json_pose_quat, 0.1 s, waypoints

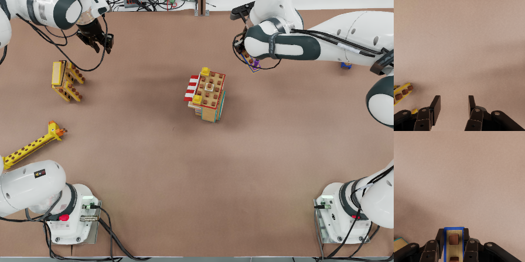R 596 -160 179, 19 11 -98, 43 -90 -2, 31. L 582 418 203, -1 0 -100, -19 -98 0, 44. Camera -89 23 1038, 35 1 -94, 0 -100 -1
{"right": {"position": [0.596, -0.160, 0.179], "rotation": [0.036, -0.969, -0.220, -0.104], "gripper": 0.031}, "left": {"position": [0.582, 0.418, 0.203], "rotation": [0.002, 0.996, -0.093, -0.003], "gripper": 0.044}}

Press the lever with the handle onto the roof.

{"right": {"position": [0.522, -0.111, 0.217], "rotation": [0.044, -0.920, -0.376, -0.103], "gripper": 0.000}, "left": {"rotation": [0.005, 0.996, -0.088, -0.004]}}
